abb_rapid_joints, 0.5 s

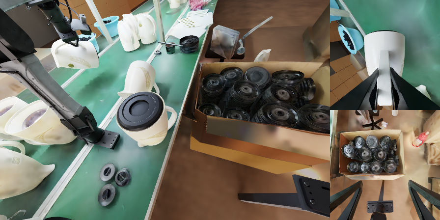R joints -14 77 98 -84 -7 -11, 275 -448 322, 48 0 -88, -1 -100 -1, 98. L joints 27 101 103 -60 -17 74, 368 644 262, 32 50 -81, -57 -58 -58, 24. Camera -87 -17 441, 53 30 -79, 28 -94 -17
T_ROB_R: MoveAbsJ [-13.7,76.6,98.4,-83.7,-6.7,-11.3], vmax, fine, tool0;
T_ROB_R: g_MoveTo 98.2;
T_ROB_L: MoveAbsJ [27.2,101.1,103.1,-59.6,-17.2,74.4], vmax, fine, tool0;
T_ROB_L: g_MoveTo 23.8;

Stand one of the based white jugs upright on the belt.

T_ROB_L: MoveAbsJ [24.5,111.8,117.9,-68.7,-31.0,94.9], vmax, fine, tool0;
T_ROB_L: g_MoveTo 13.6;
